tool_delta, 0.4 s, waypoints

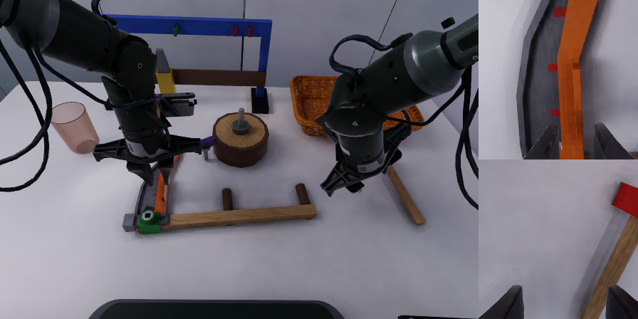R 250 375 291, 49 85 17, 75 -52 41, 49. L -134 380 284, 0 100 -3, 99 0 12, 21. Camera 439, 2 76 65, 100 -3 0

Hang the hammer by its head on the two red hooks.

R498525512485487524501 L500500500500500500501
